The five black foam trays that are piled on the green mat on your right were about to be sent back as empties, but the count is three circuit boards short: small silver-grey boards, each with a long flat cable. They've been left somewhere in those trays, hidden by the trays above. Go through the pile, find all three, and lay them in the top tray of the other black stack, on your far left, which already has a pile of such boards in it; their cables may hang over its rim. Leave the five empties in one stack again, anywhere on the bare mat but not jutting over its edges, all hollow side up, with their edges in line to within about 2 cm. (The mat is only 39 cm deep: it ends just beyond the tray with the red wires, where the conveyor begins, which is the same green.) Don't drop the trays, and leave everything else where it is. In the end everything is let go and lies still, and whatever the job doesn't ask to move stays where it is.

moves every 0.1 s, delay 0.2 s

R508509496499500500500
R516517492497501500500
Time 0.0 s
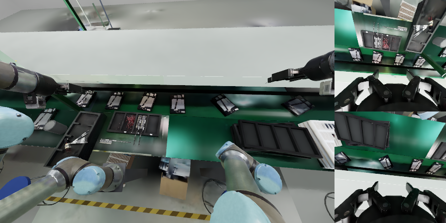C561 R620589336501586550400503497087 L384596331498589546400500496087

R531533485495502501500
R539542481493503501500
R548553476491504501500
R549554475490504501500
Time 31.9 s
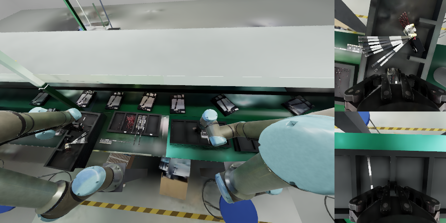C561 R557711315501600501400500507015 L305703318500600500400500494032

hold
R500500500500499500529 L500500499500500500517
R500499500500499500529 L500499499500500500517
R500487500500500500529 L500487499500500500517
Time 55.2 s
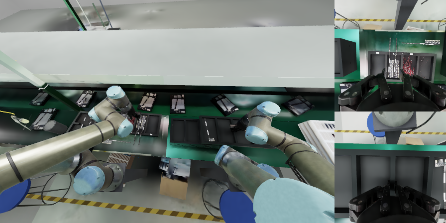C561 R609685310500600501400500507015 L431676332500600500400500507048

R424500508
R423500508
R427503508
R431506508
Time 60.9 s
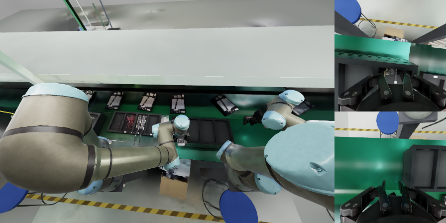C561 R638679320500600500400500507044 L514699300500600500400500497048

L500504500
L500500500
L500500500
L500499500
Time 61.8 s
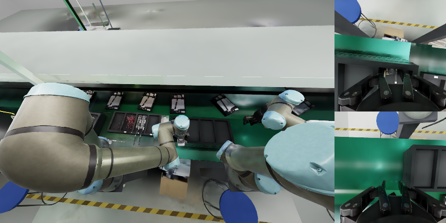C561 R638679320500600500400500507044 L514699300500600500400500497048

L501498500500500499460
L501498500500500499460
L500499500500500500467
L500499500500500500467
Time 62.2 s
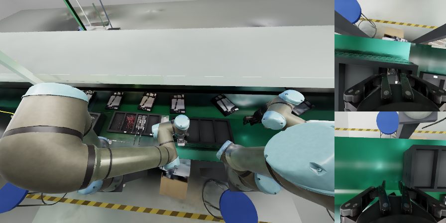C561 R638679320500600500400500507044 L514699300500600500400500497033

L500498500500500500467
L501487500
L500476500
L500464500
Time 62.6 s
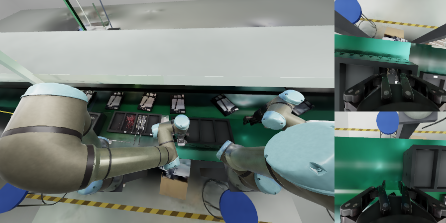C561 R638679320500600500400500507044 L514698300500600500400500497033

L500461500
L500473500
L501488500
hold
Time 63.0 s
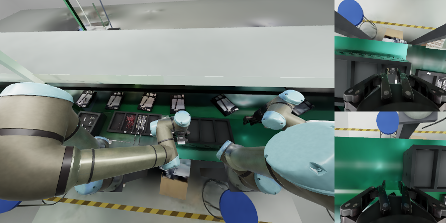C561 R638679320500600500400500507044 L514686300500600500400500497033

hold
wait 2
L500489500
L500478500
L500458500
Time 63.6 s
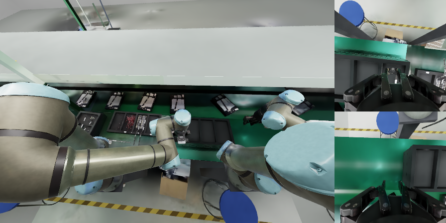C561 R638679320500600500400500507044 L514685300500600500400500497033

L500447500
L485436505
L470435509
L443457516500503500490
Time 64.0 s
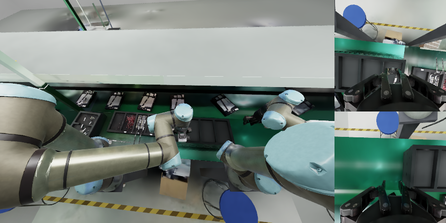C561 R638679320500600500400500507044 L514670300500600500400500497033

L428480519500505500490
L415499523500506500490
L416499523500505500490
L416500523500506500490
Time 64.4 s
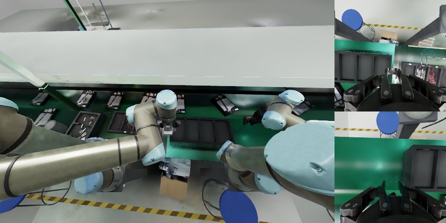C561 R638679320500600500400500507044 L494656306500600500400500501033

L416500522500506500490
L415500522500506500490
L415501522500506500490
L416501522500507500490
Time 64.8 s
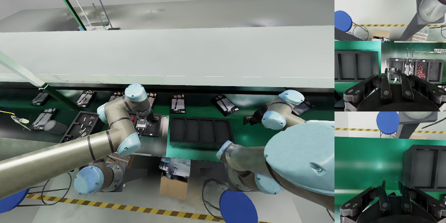C561 R638679320500600500400500507044 L463656314501600500400501508033

L416501522500507500490
L415500522500507500490
L416500522500507500490
L415501520500508500490
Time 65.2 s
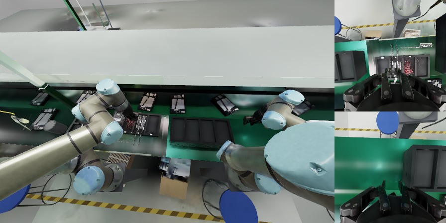C561 R638679320500600500400500507044 L433656323501600500401501517033

L415502519500508501490
L415503513500507500490
L414504508500507500490
L414505502500507500490
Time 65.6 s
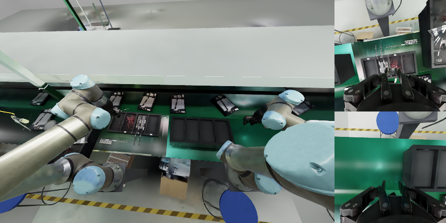C561 R638679320500600500400500507044 L402656330500600500403500526033

L413506501500507500490
L413506500500507500490
L413506499500506500490
L414506499500506500490
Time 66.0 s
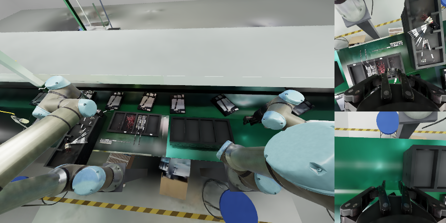C561 R638679320500600500400500507044 L370658331500600500406501535033

L413507499500506500490
L413507499500506500490
L414507498500506500490
L414510497500505500490
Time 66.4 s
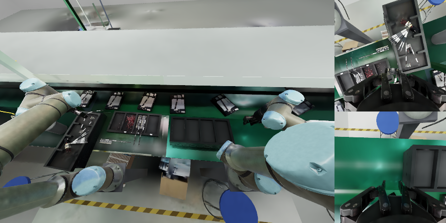C561 R638679320500600500400500507044 L339660330501600500409501542033

L415514495500505500490
L432536485
L449555476
L470572468
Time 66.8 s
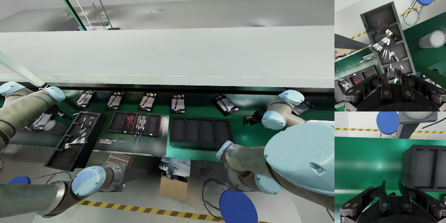C561 R638679320500600500400500507044 L308665329501600500412501548033

L478573468
L487565474
L490557480
L495541488
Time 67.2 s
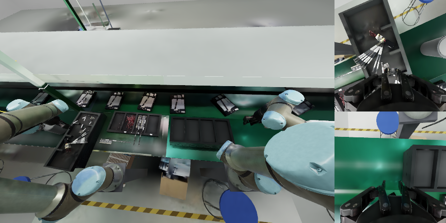C561 R638679320500600500400500507044 L296688319501600500412500548033

L497532491
L499515497
L500508498
hold
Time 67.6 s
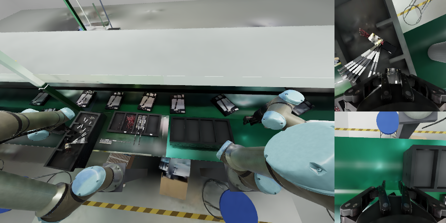C561 R638679320500600500400500507044 L294703315501600500412501548033

hold
hold
L500500499500500500516
L500499499500500500516
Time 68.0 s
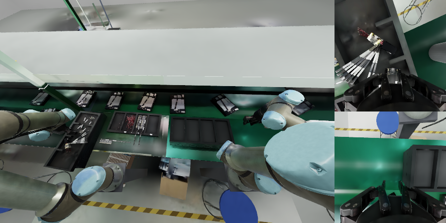C561 R638679320500600500400500507044 L294704315501600500412501548033

L500489499500500500516
L500479500500500500509
L502461498
L503451496
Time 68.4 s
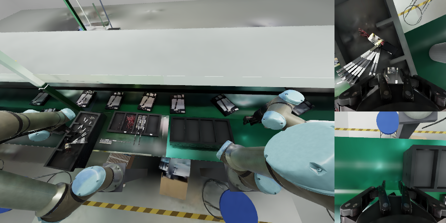C561 R638679320500600500400500507044 L294702314501600500412501548049

L511449486
L516454478
L519468475
L516477478
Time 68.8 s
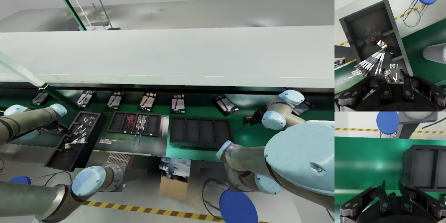C561 R638679320500600500400500507044 L297686311501600500412501548048

L509491488
L504496494
hold
hold
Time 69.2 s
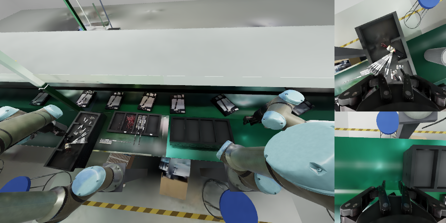C561 R638679320500600500400500507044 L302679305501600500412501548048

hold
hold
hold
hold
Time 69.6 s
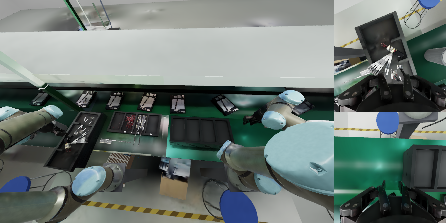C561 R638679320500600500400500507044 L302679305501600500412501548048

hold
hold
hold
hold
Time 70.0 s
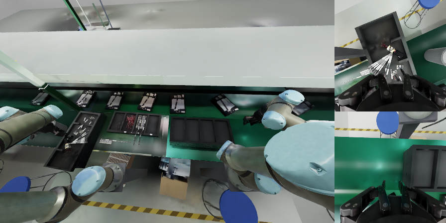C561 R638679320500600500400500507044 L302679304501600500412501548048

hold
hold
hold
hold
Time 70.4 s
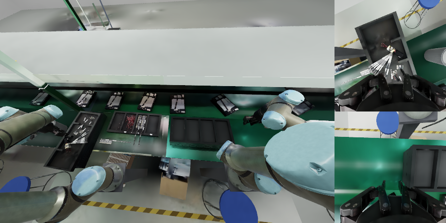C561 R638679320500600500400500507044 L302679304501600500412501548048

done
